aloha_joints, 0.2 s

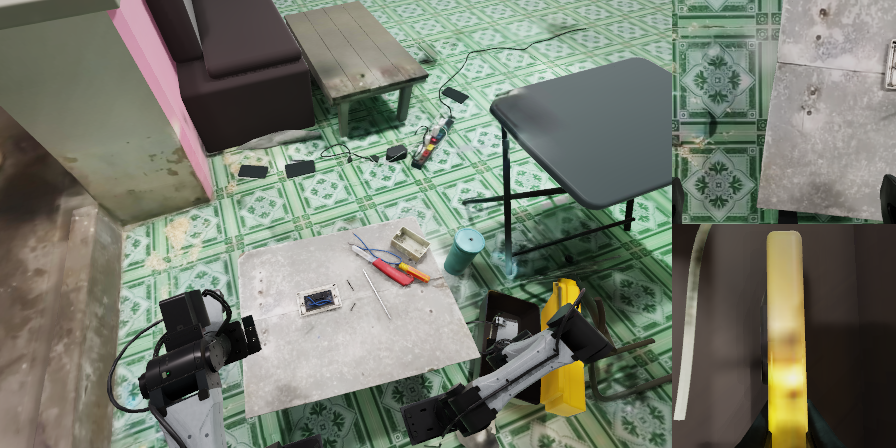R joints -73 154 39 59 0 -45, 101 -532 -217, 17 -53 -83, -51 -77 39, 13. L joints 7 71 77 -77 1 2, 251 234 222, 34 2 -94, 8 -100 0, 97. Camera 77 51 893, 49 -13 -86, -26 -96 0
[0.129, 1.238, 1.349, -1.336, 0.021, 0.043, 0.99, -1.275, 2.682, 0.672, 1.032, -0.001, -0.787, 0.13]

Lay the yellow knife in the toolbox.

[0.129, 1.238, 1.349, -1.336, 0.021, 0.043, 1.00, -1.275, 2.682, 0.672, 1.032, -0.001, -0.787, 0.29]
